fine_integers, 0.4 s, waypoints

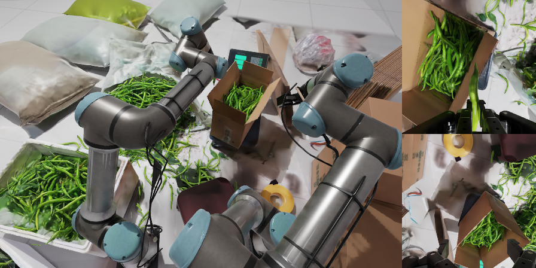R 374 -329 642, 48 0 -88, -1 100 -1, 88. L 741 -87 493, 23 -34 -91, 16 94 -31, 12. Camera -136 21 1228, 57 -3 -82, -5 -100 0
37407,-32931,64190,-107,26445,-66,8759,74071,-8658,49255,1792,28340,-4864,1177

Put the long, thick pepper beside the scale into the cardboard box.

37406,-32931,64189,-107,26446,-66,8760,71334,-22028,35255,3191,30368,-3585,0
